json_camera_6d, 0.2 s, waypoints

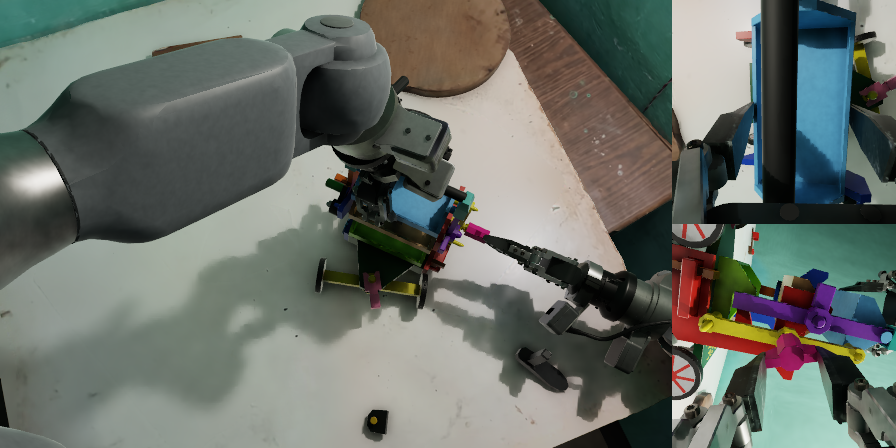R 209 21 842, -91 -41 9, -10 2 -99, 37. L 86 -38 780, 31 27 91, -44 89 -11, 65. Camera 922, 0 -33 -94
{"right": {"position": [0.209, 0.021, 0.842], "rotation": [-0.405, 0.912, 0.055, -0.101, 0.015, -0.995], "gripper": 0.037}, "left": {"position": [0.086, -0.038, 0.780], "rotation": [0.840, 0.370, -0.397, -0.445, 0.888, -0.113], "gripper": 0.065}}

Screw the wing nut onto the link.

{"right": {"position": [0.210, 0.021, 0.842], "rotation": [-0.424, 0.899, -0.110, -0.036, -0.139, -0.990], "gripper": 0.000}, "left": {"position": [0.086, -0.038, 0.780], "rotation": [0.841, 0.368, -0.397, -0.444, 0.889, -0.115], "gripper": 0.024}}
